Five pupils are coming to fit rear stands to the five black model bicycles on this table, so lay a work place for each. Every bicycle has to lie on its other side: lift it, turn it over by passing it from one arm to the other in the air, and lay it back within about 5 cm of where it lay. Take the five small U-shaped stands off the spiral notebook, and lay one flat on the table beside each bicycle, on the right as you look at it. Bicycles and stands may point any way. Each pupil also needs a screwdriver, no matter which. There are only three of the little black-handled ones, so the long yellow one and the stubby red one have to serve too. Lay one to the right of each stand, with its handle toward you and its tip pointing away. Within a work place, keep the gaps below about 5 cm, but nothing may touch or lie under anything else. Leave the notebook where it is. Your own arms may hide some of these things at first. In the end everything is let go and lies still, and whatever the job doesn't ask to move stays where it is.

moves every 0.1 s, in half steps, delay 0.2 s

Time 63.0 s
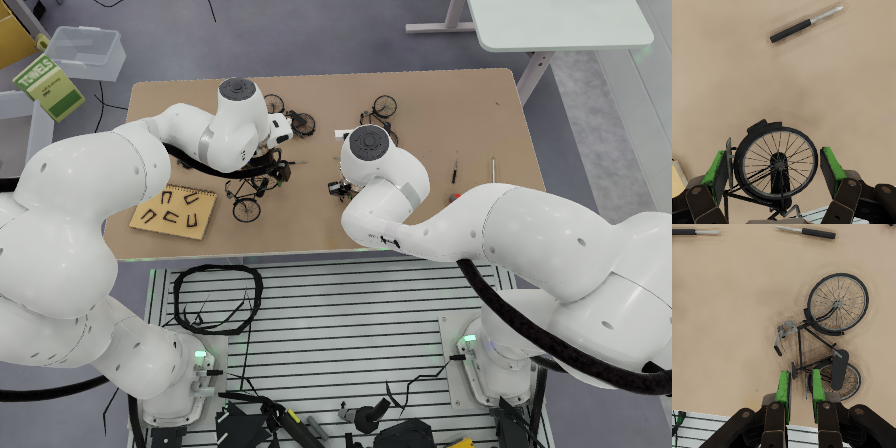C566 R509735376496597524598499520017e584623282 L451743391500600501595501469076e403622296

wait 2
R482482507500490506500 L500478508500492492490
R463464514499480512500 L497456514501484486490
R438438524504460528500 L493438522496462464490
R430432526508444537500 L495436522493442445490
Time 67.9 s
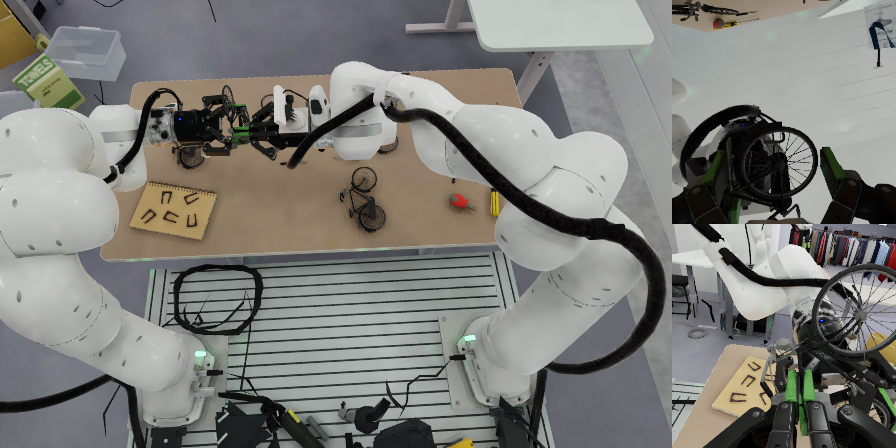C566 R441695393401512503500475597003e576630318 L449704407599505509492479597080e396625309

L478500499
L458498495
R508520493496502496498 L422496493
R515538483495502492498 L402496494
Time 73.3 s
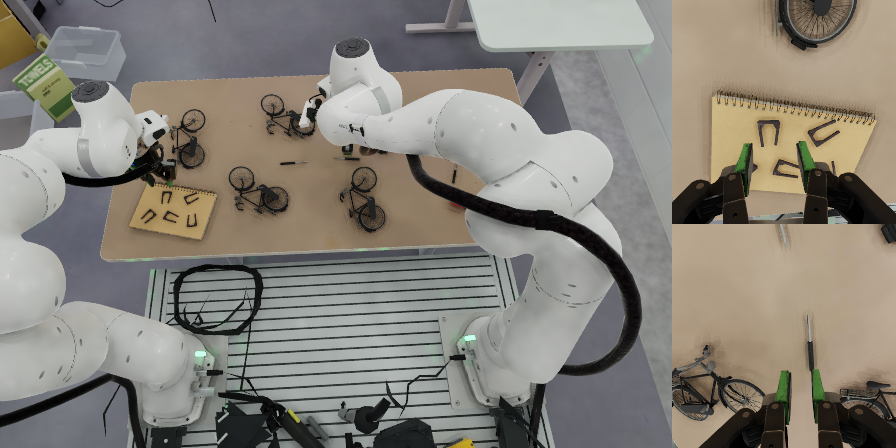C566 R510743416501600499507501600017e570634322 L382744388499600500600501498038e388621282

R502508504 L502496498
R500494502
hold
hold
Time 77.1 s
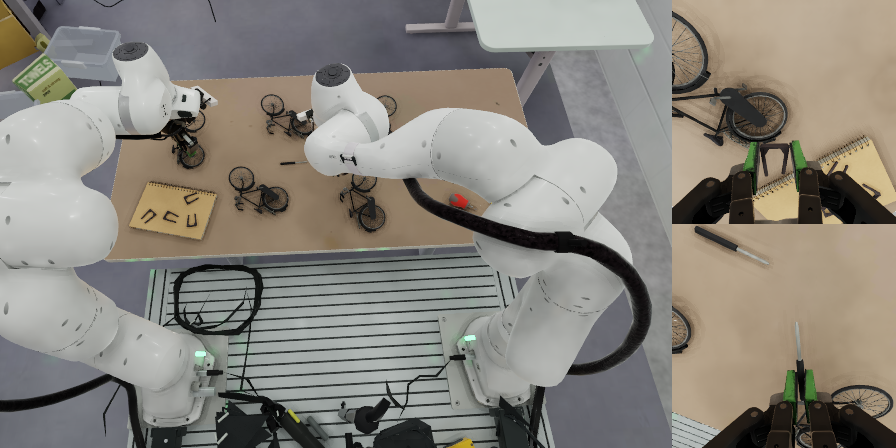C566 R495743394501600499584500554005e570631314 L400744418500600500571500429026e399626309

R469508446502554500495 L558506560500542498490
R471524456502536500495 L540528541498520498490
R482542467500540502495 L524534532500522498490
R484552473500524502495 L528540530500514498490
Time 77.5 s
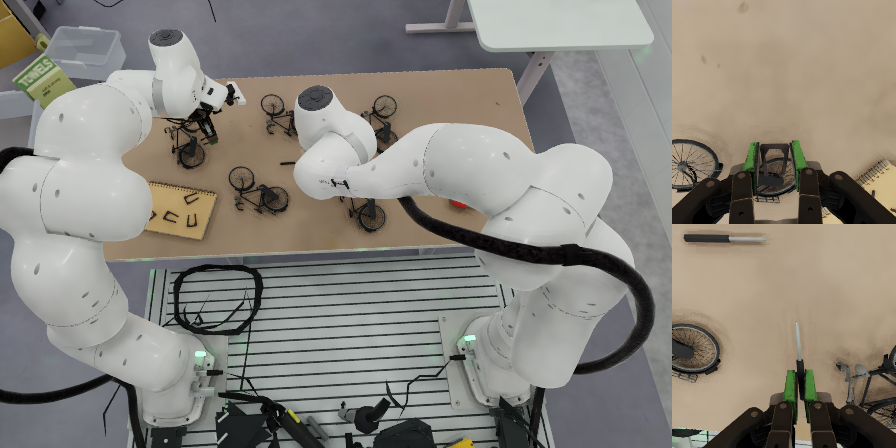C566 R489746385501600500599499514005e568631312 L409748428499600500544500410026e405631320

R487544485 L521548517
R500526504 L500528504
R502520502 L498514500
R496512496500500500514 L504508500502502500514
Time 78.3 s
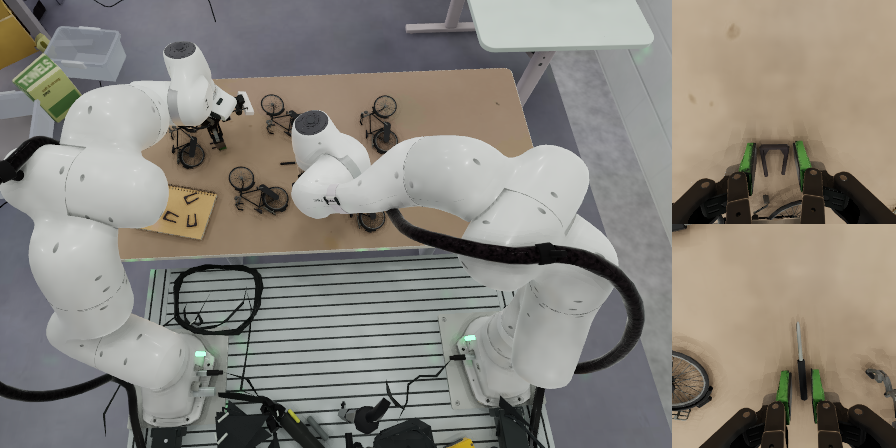C566 R487758381501600500600499503016e563633313 L413758432500600500538500408036e407635326

R498496498 L504498502
R498496498 L504498500
hold
hold
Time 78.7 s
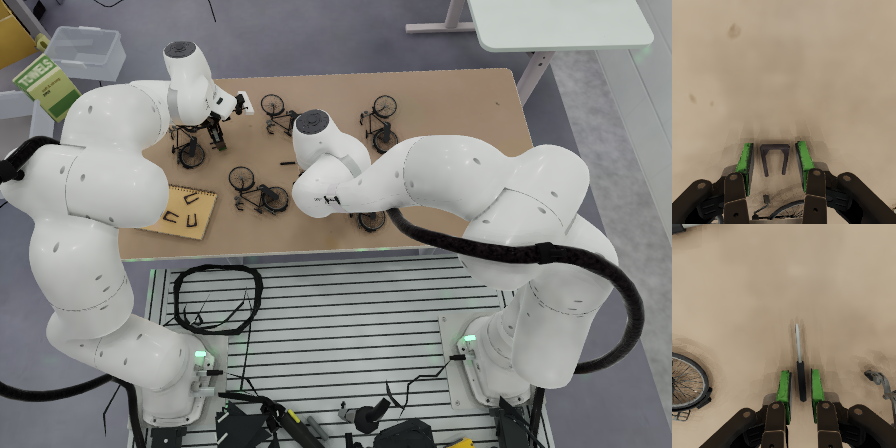C566 R486757382500600500600500503016e564633313 L413758432500600500538500408036e408635326

hold
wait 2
R500476500 L498478496
R502450500 L496456494
R522412499500516498531 L483438455500498500500
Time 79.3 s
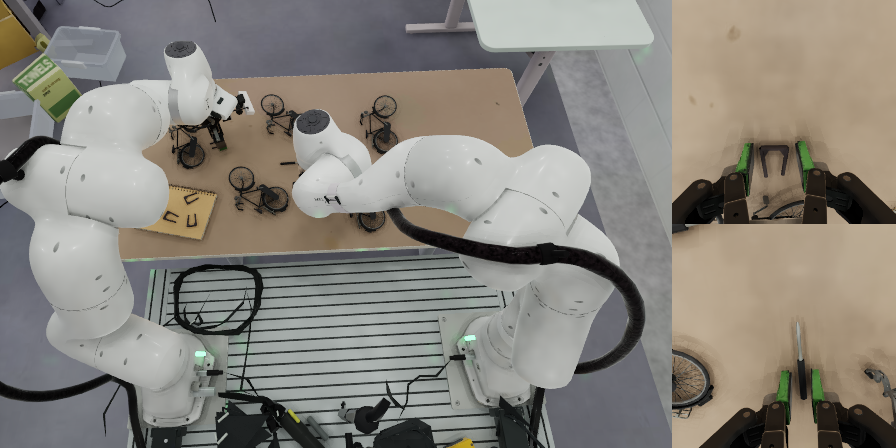C566 R486756381499600500600501503016e566632312 L413757432500600500538500408036e407634324

R544396499500530498531 L469442418500494500500
R584418499500546498529 L461458385502490500500
R614448497500560498518 L459468381502486500500
R628484498502576498508 L459478379502486500500
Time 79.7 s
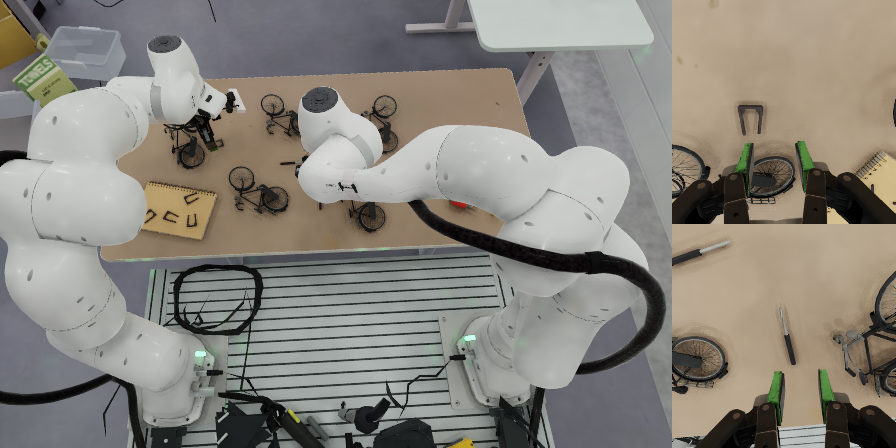C566 R498736381499600499597500475044e580626307 L407745415501600500544499410036e400626307

R622492497502586498500 L459480381502486500500
R612500499502588498500 L461486387502490502500
R604502500502590498500 L464492394500494502500
R600500500502590498500 L476510430
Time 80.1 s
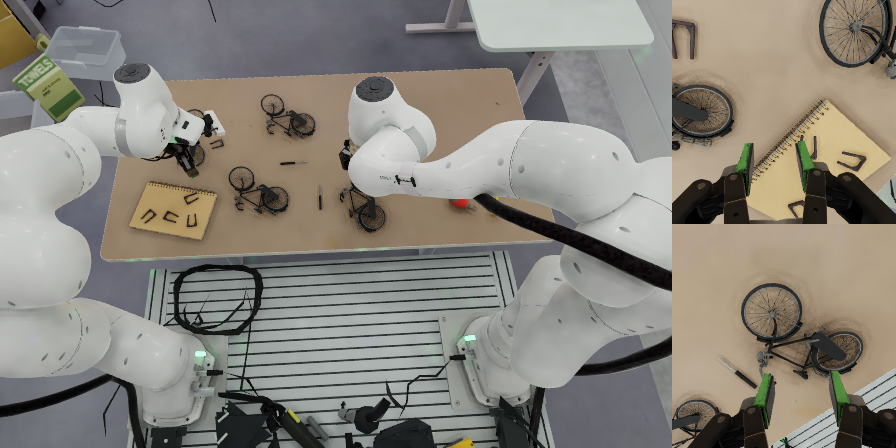C566 R521735381500600499568499427048e596622301 L399741393500600500551500414036e392621288

R602500498502590498500 L486522463
R612498501502588498500 L496522494
R622498499502588498500 L500510500
R630500498502576498500
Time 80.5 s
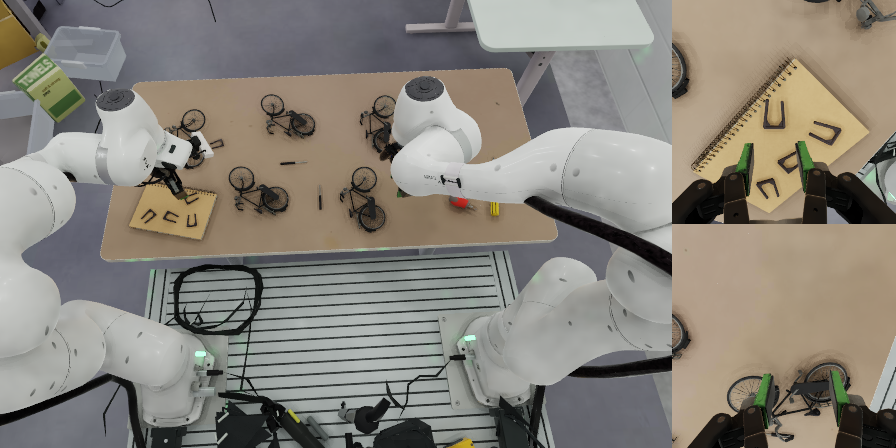C566 R543735381499600499505499400048e609622293 L396744383500600500553500415036e389621277

R630502498502562498500
R618520497500544498500
R606534501500530498500
R558546502502514498500
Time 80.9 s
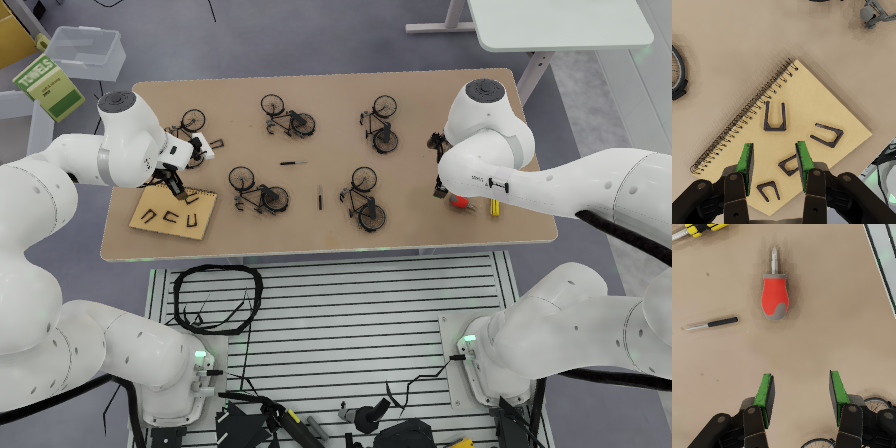C566 R572737381499600499455499410048e618623283 L396744383500600500553500415036e389621278

R520550503
R498530504
R502508508
R504492504
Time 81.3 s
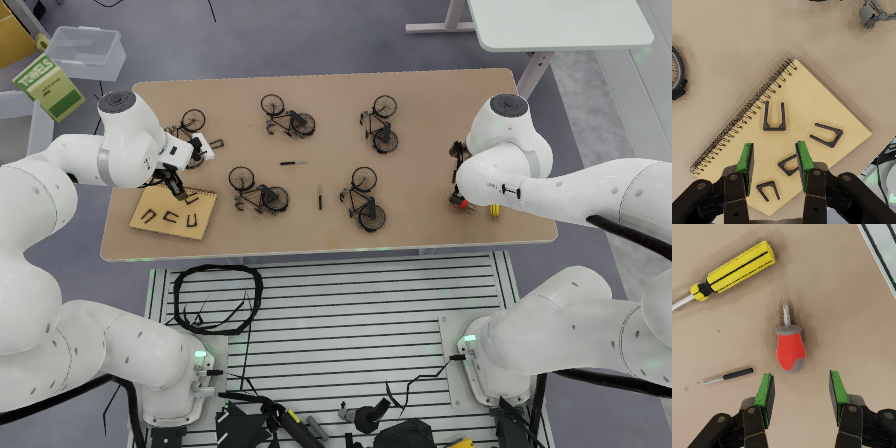C566 R577746381500600500453500412048e617623282 L396744383500600500552500415036e389621278

R504496500
hold
hold
hold
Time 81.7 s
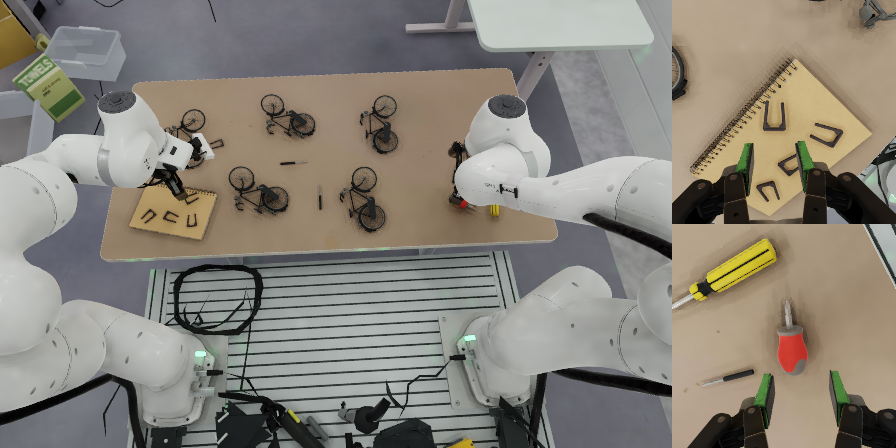C566 R578745381500600500452500412048e616623285 L396744383500600500552500415036e389621279

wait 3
R506518502 L500520502
R512536507 L500542502500502500500
R510552507 L502556504
R502554504 L502552504
R496538500 L502532504
R496524500 L500522502
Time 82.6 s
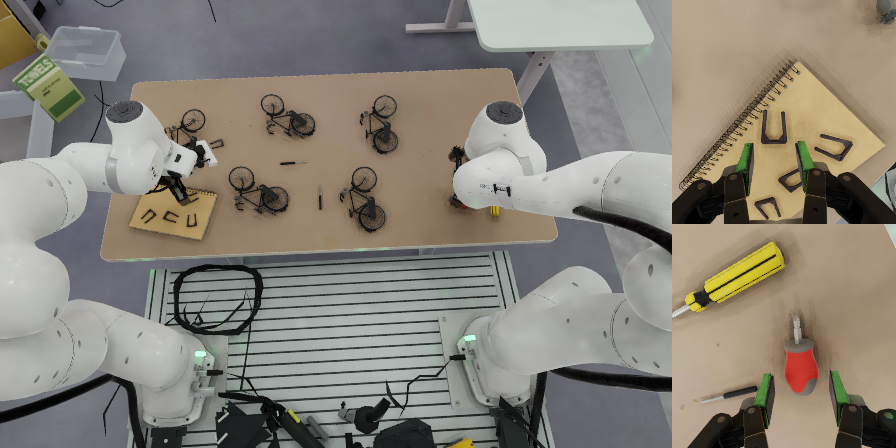C566 R579754382501600500452500412048e613622289 L396753383500600500552500414036e390621283

R498510500 L502514502
R498508500 L502512502
R498506500500498502460 L500506502502500498464
R496500500500498502460 L500502502500500498464
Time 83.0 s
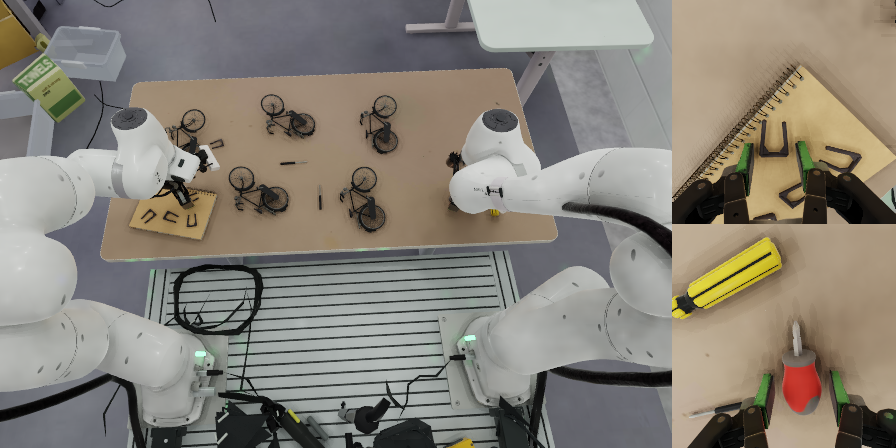C566 R579757382501600500452500412048e611622292 L396756383500600500552500414036e391621286

R496498500500500502460 L500502500500500500466
R500500500 L500500500
L500500500
hold
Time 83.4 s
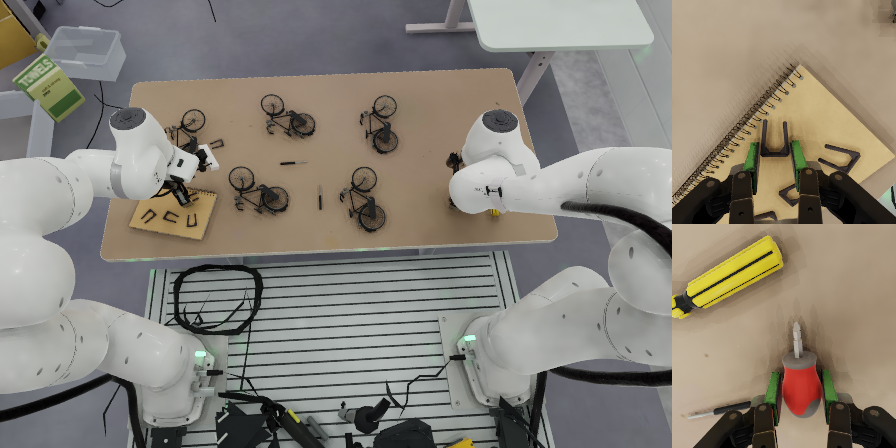C566 R579757382500600500453500412033e610622292 L396755383500600500552500414026e391621285

R498500500500500500514 L500498500500500500514
hold
R498498500500500500467 L500500500500500500474
R498498500500500500460 L500498500500500500468
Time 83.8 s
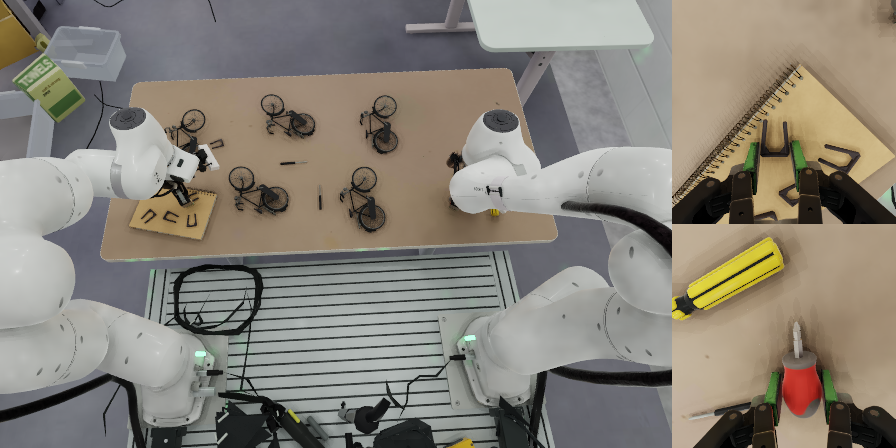C566 R580757382500600500453500412040e610622292 L396755383500600500552500414032e391621285

R498498500500500500460 L500498500500500500465
R500498500500500500467 L500498500500500500473
R500498500500500500467 L500500500500500500475
R500498500500500500467 L500500500500500500475
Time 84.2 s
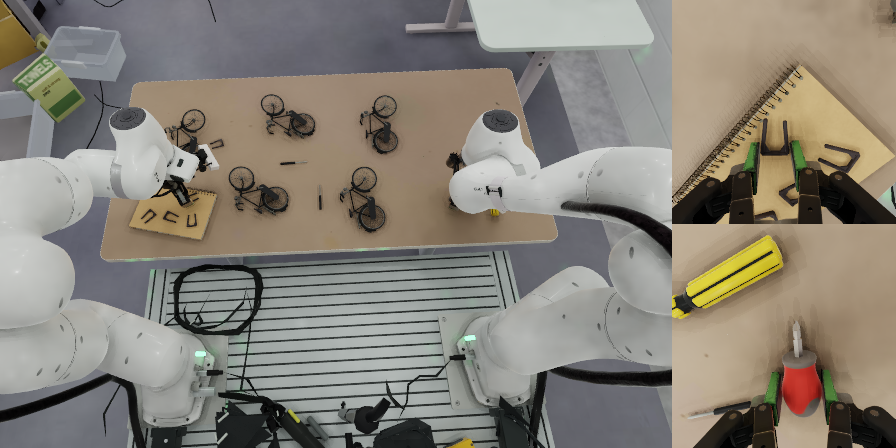C566 R579757382500600500453500412033e611622292 L396755383500600500552500414026e391621285

L500500500500500500475
R496472498500492500490 L500472500
R492446498500484500490 L502444500
R470442492500444500490 L542424501
R453462487498408500490 L582430499498504500490
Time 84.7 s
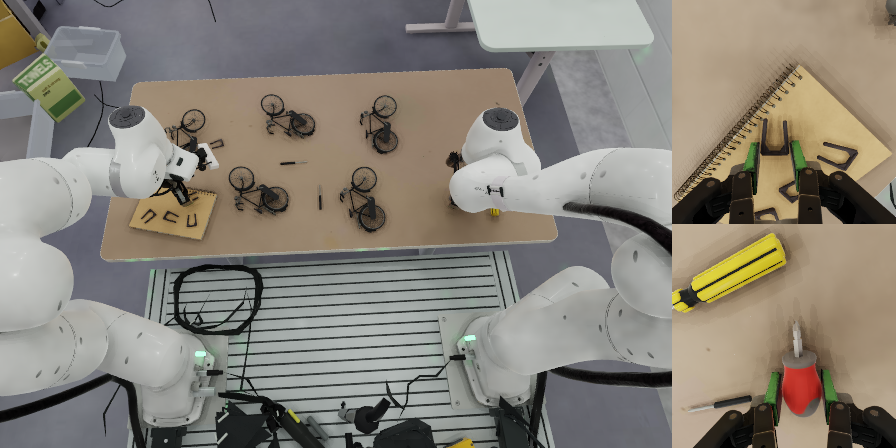C566 R578752382500600500458500409033e612622290 L396749383500600501552501414026e390621283

R449490489498402500490 L628460502498506500490
R460494494500402500490 L638480504498506500490
R470498494500402500490 L640498505500508500490
R466500494500402500490 L640502507500508500490
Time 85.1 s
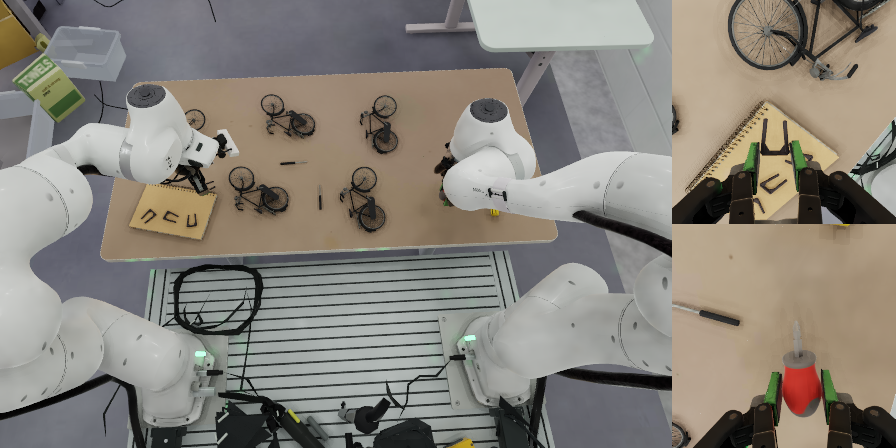C566 R568747379500600500530500405033e616623287 L419738383500600501548501412026e391621279

R466502494500400500490 L640504509500508498490
R466504494500400500490 L640504509498510498490
R456512493498402500490 L638516508498508500490
R448520493500404500490 L636528506498506500490
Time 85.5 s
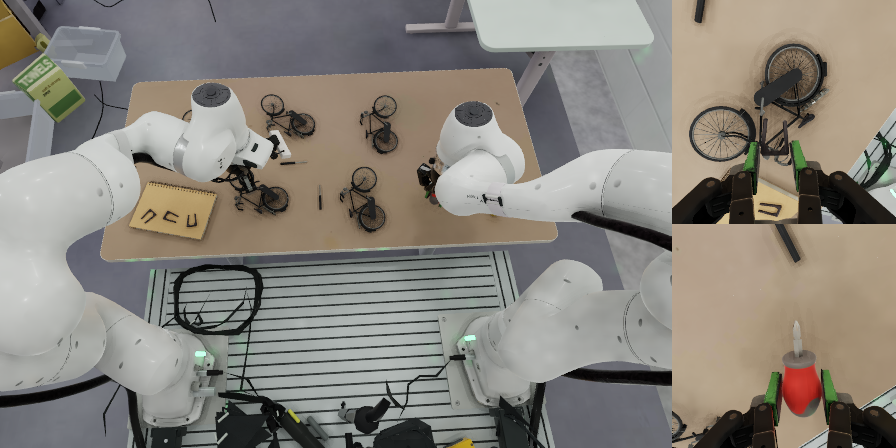C566 R561747377501600500588500453033e617623291 L449739384500600501541501409026e399621288

R460534498500436500490 L604552504
R476544499500466502490 L574568507
R494538502500484502490 L530564506
R496530500 L514552505
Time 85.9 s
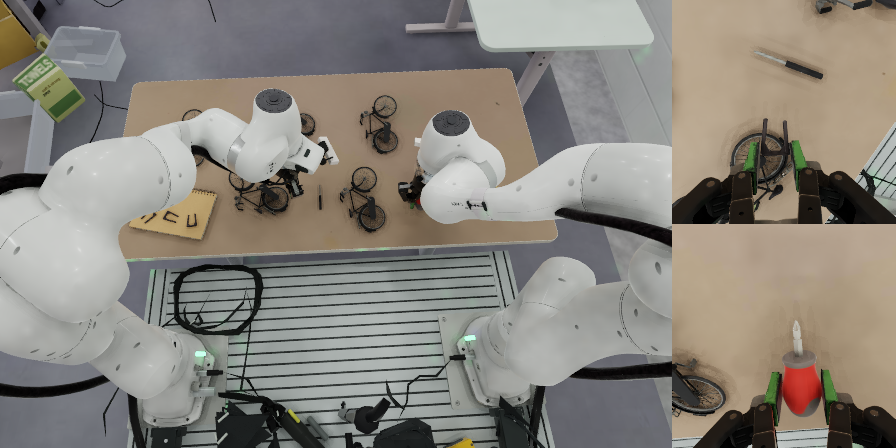C566 R553753375501600500600499503033e613622297 L472750384500600500539500408026e410624300

R500516500500500500514 L502532502
R500510502500500500510 L500526502
R498504502500500500510 L500518502502502500514
L500510502502502500511
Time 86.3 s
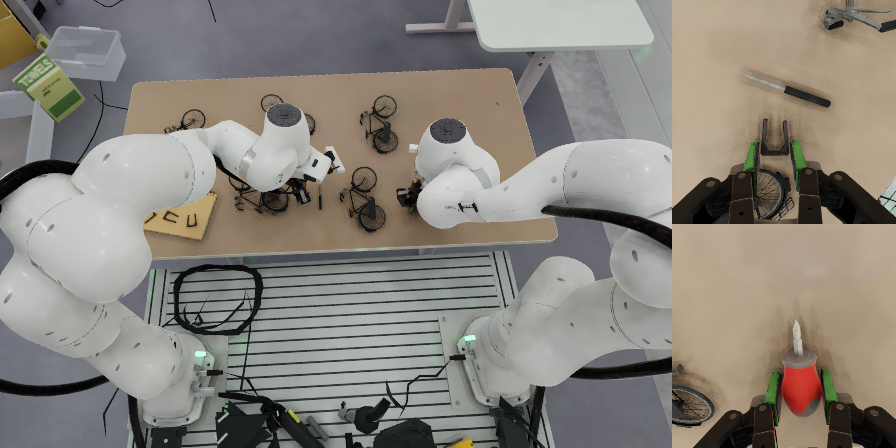C566 R553756375501600500600499503040e610622299 L473757385500600500539500408026e413626304

L502504502500500500511
hold
hold
hold
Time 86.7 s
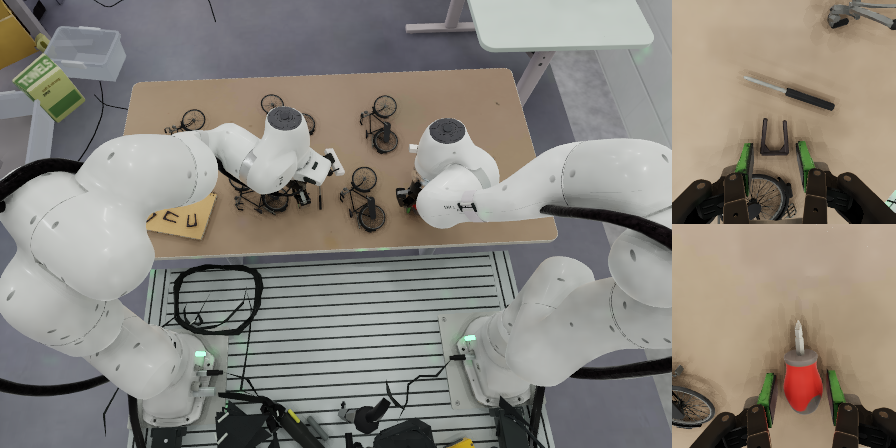C566 R553757375501600500600499503043e609622299 L473758385500600500538500408037e414626305

hold
hold
hold
hold
hold
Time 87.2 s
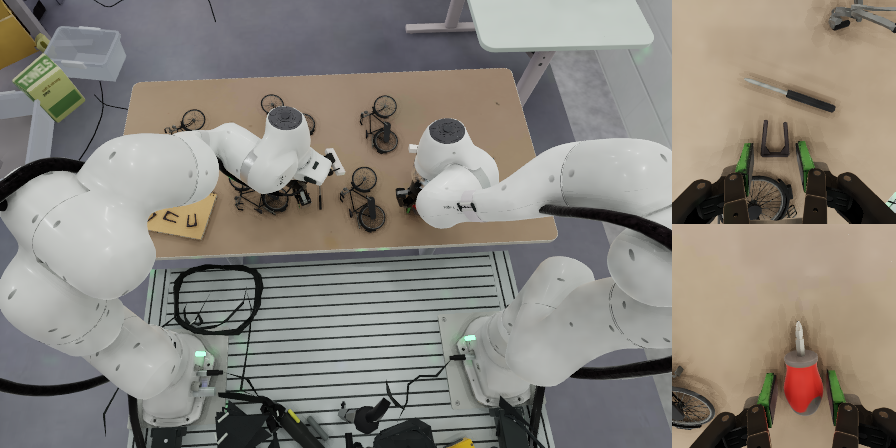C566 R553757376501600500600499503043e610622299 L473758385500600500538500408037e413626304

R500486500 L498472500
R500472500 L498444500
R508458498 L458414491500508500500
R520454501 L421408483500516500500
R562460508500504500490 L377440478500524500500
R593464512500506500490 L365468476500532500500
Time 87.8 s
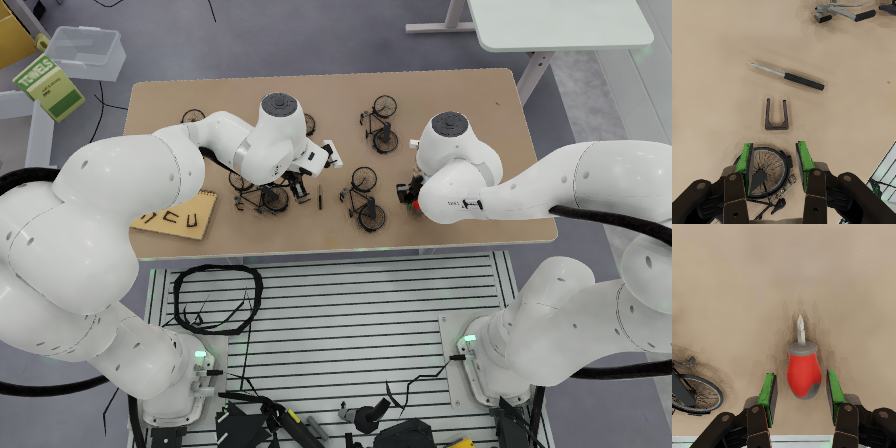C566 R554750376500600500600500503043e615623295 L466743384500600500533500406037e406623296

R621472515500512500493 L357496475500540500500
R623478514502516498500 L357498477502546500500
R625484516500516498500 L357498475502548500500
R623486516500514498500 L359498475500548500500
